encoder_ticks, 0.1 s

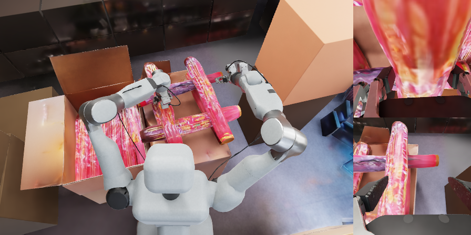R joints 97 62 -146 88 139 -24 -17, 659 -282 1083, 67 23 -71, 32 -95 0, 99. L joints 105 77 -72 -84 -27 -20 59, 566 72 949, 28 4 -96, -32 94 -6, 68. Camera -170 -32 2023, 51 1 -86, 1 -100 -1
3150,2750,385,3051,3631,1780,1855,99,3248,2928,1225,1088,1745,1816,2716,68

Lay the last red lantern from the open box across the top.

3150,2750,385,3051,3631,1780,1855,100,3269,2914,1206,1083,1761,1829,2720,28
